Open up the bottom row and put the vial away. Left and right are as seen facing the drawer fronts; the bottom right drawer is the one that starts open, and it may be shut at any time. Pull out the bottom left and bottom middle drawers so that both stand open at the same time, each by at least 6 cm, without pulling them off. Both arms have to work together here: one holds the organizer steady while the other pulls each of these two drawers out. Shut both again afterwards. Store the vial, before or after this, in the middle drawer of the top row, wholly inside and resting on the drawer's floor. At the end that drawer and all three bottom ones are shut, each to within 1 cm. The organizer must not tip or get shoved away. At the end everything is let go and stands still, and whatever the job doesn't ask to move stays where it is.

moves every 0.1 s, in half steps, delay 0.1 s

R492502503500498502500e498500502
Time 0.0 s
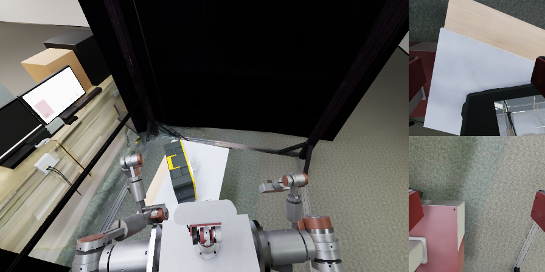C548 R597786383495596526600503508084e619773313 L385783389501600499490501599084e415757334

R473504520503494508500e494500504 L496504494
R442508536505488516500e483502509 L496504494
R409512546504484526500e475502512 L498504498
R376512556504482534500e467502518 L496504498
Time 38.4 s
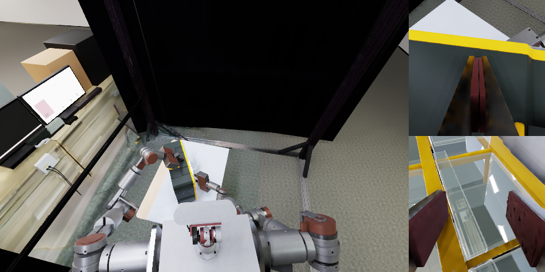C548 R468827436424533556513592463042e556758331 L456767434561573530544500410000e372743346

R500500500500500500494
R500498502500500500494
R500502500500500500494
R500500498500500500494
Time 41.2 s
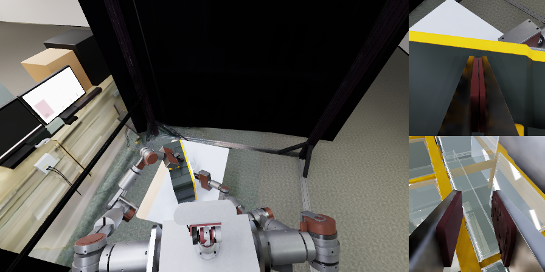C548 R472824439424532556512593464021e560760331 L456767434561573530544500410000e372743346

R526506506
R514504503
R514504501
R518504503e520510499
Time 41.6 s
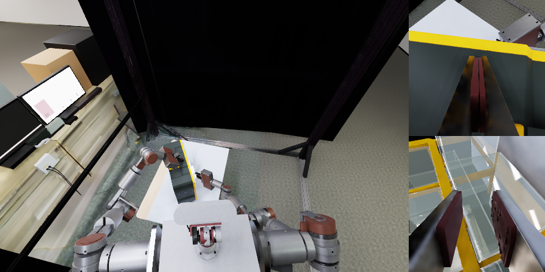C548 R476824440424532556512593464021e562762331 L456767434561573530544500410000e372743346

R516504503
R516504503
R514504503
R514506501
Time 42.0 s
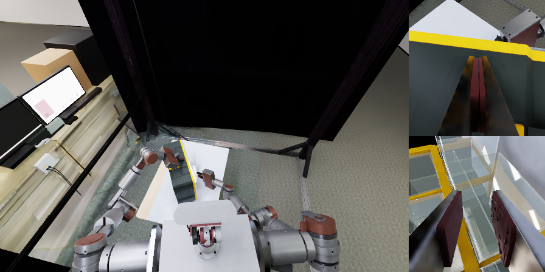C548 R479824441424532556512593464021e565763331 L456767434561573530544500410000e372743346

R512504501
R510504501
R510504501502500500500
R510504501
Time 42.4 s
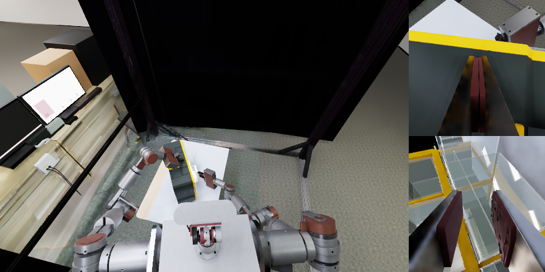C548 R481824441424531556512593465021e567763331 L456767434561573530544500410000e372743346

R508504501
R508504501
R508504501
R504504498
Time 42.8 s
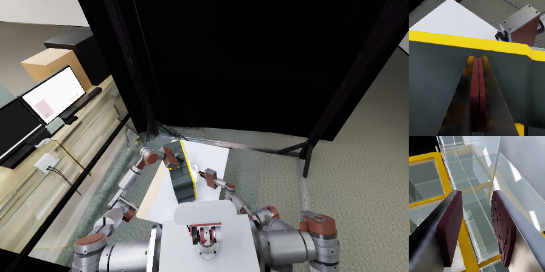C548 R483824442423531557511593465021e567764331 L456767434561573530544500410000e372743346

R504504498
R506504500
R506504500
R504504498
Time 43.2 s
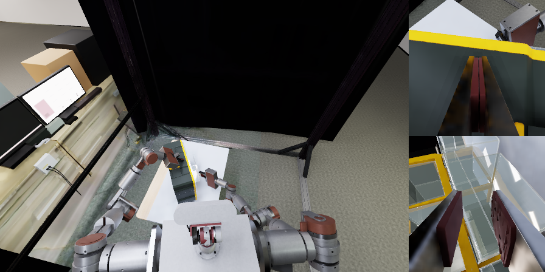C548 R484824442423531557511593465021e568764331 L456767434561573530544500410000e372743346

R506504498
R506504500
R506504500
R504502498
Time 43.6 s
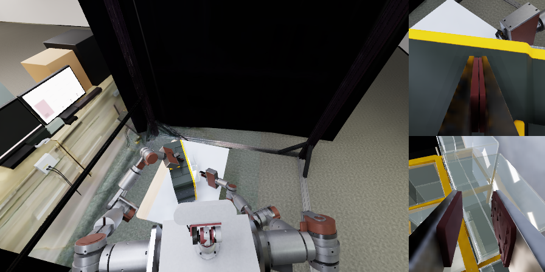C548 R485825443424531557511593465021e569764331 L456767434561573530544500410000e372743346

R504504498
R504504498
R504502500e512504503
R504504500e512504503
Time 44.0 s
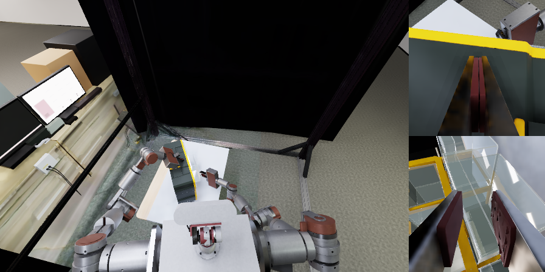C548 R486825443424531557511593465021e569764331 L456767434561573530544500410000e372743346

R502504498
hold
R500504498
hold
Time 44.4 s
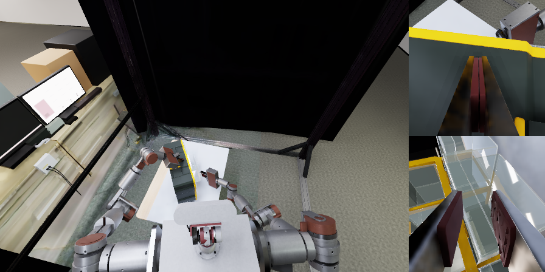C548 R486825443424531557511593465021e570765332 L456767434562573530544500410000e372743346

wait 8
R500504498500500500539
R500502498500500500539
R500500498500500500521
hold
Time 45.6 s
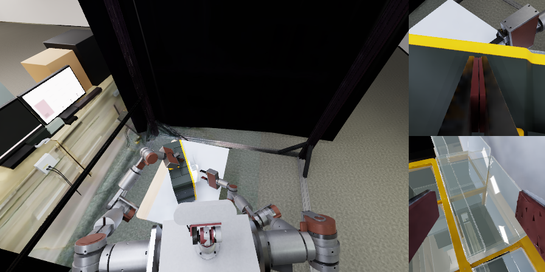C548 R486826442424532556512593464060e571765331 L456767434562573530544500410000e372743346

hold
hold
R508496495
R515494491
R510500493
